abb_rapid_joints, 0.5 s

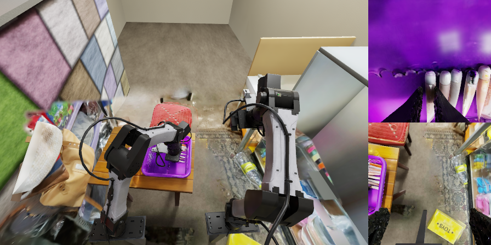R joints -14 78 98 -85 -6 -12, 276 -275 308, 43 0 -90, -1 -100 -1, 94. L joints -38 119 80 -52 0 -115, 296 3 11, -1 2 -100, 97 -23 -1, 16. Camera -125 -19 810, 64 -4 -76, -5 -100 1
T_ROB_R: MoveAbsJ [-13.7,77.9,98.0,-84.8,-5.7,-12.0], vmax, fine, tool0;
T_ROB_R: g_MoveTo 94.0;
T_ROB_L: MoveAbsJ [-37.7,118.9,80.2,-52.0,-0.5,-114.8], vmax, fine, tool0;
T_ROB_L: g_MoveTo 15.8;

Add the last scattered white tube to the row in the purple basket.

T_ROB_L: MoveAbsJ [-25.2,109.4,83.9,-61.4,1.0,-85.2], vmax, fine, tool0;
T_ROB_L: g_MoveTo 19.3;
